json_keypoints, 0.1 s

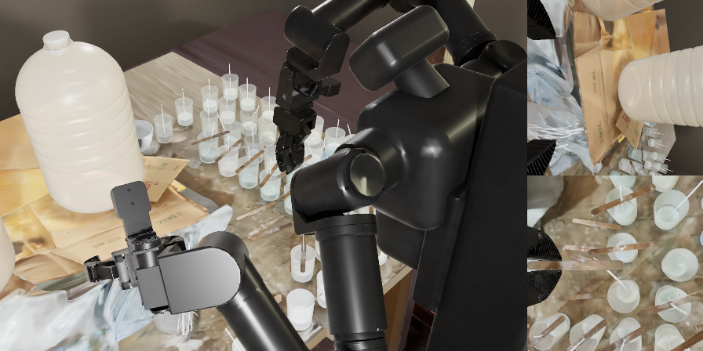R 349 -39 191, 1 12 -99, -100 -2 -2, 10. L 263 447 316, 76 -30 -57, -36 -93 0, 105. Camera -464 849 1114, 56 -55 -62, -71 -71 0
{"right": {"points": [347.6, -53.0, 310.4, 364.3, -38.5, 191.5, 334.3, -39.0, 191.0]}, "left": {"points": [171.3, 482.8, 385.2, 240.2, 388.8, 316.3, 285.8, 505.5, 316.6]}}

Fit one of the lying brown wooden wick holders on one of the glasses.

{"right": {"points": [365.3, -60.0, 297.3, 384.7, -44.1, 179.2, 357.5, -44.6, 177.8]}}
